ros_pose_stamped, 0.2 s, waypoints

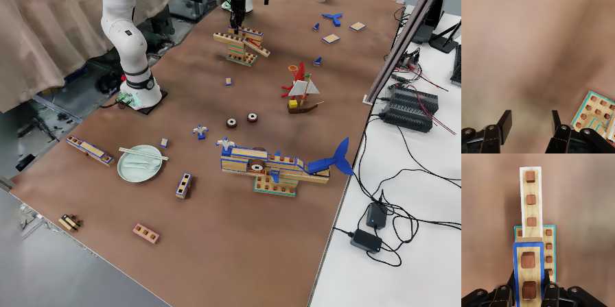R 231 9 166, 0 0 -100, -3 100 0, 32. L 294 219 247, -1 1 -100, 45 -89 -1, 52. Camera 838 -1160 901, -28 50 -82, 88 48 -1
right_pose: {position: {x: 0.2306, y: 0.0091, z: 0.1665}, orientation: {x: -0.014, y: 1.000, z: -0.002, w: 0.001}}
right_gripper: {position: 0.0322}
left_pose: {position: {x: 0.2944, y: 0.2185, z: 0.2472}, orientation: {x: -0.972, y: -0.234, z: 0.003, w: 0.006}}
left_gripper: {position: 0.0521}

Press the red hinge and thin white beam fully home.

right_pose: {position: {x: 0.2323, y: 0.0101, z: 0.1468}, orientation: {x: -0.009, y: 1.000, z: -0.001, w: 0.005}}
right_gripper: {position: 0.0003}
left_pose: {position: {x: 0.2944, y: 0.2184, z: 0.2472}, orientation: {x: -0.972, y: -0.234, z: 0.004, w: 0.005}}
left_gripper: {position: 0.0526}
